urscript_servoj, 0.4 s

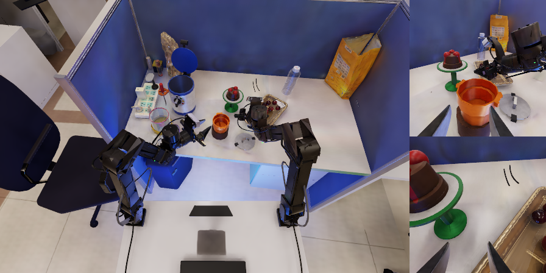R joints 14 112 54 34 6 12, 505 -185 72, 89 14 -44, 8 -99 -14, 43. L joints -28 102 35 64 21 3, 365 20 144, 62 -78 -5, -78 -62 2, 44. Camera -172 12 916, 52 1 -85, 1 -100 -1
servoj([0.2413, 1.9554, 0.9469, 0.5936, 0.1071, 0.2132]) # right
rq_move(131) # right
servoj([-0.4887, 1.7821, 0.6163, 1.1245, 0.3584, 0.0573]) # left
rq_move(126) # left

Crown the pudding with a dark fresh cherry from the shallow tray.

servoj([0.2481, 1.9282, 1.2892, -0.2524, 0.2907, 0.5765]) # right
rq_move(141) # right
servoj([-0.3086, 1.4206, 0.9557, -0.0752, 0.2952, 0.1469]) # left
rq_move(186) # left
